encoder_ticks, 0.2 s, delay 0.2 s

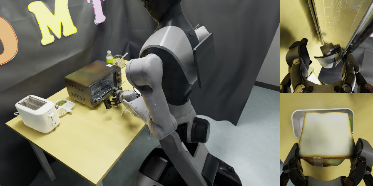R joints -127 -10 89 -132 -55 -9 26, 252 -209 85, 35 48 -80, 89 -43 13, 108. L joints 103 -93 -62 -104 5 14 4, 393 -6 103, 86 -37 -35, 36 -5 93, 67. Camera -331 814 872, 43 -69 -58, -85 -52 0
601,1938,3062,544,1422,1943,2344,108,3218,988,1347,868,2108,2211,2094,67

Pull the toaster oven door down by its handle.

601,1938,3062,544,1422,1943,2344,101,3226,1007,1373,834,2084,2333,2131,59
